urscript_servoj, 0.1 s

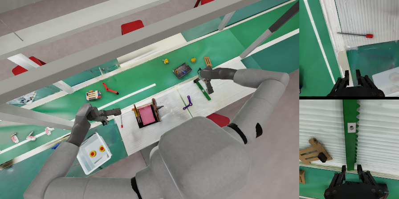R joints 75 70 -115 -89 -76 -37 24, 369 -465 23, 18 -16 -97, -5 98 -17, 28. L joints -90 63 116 -100 -13 27 -60, 379 299 99, 0 -5 -100, -99 14 -1, 18. Camera 129 95 1014, 26 -13 -96, -45 -89 0
servoj([1.3041, 1.2246, -2.0053, -1.5471, -1.3264, -0.6503, 0.4199]) # right
rq_move(155) # right
servoj([-1.5681, 1.0968, 2.0215, -1.7439, -0.2226, 0.4704, -1.0432]) # left
rq_move(191) # left

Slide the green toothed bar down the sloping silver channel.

servoj([1.2979, 1.2128, -2.0056, -1.5294, -1.3101, -0.6422, 0.4243]) # right
rq_move(154) # right
rq_move(194) # left
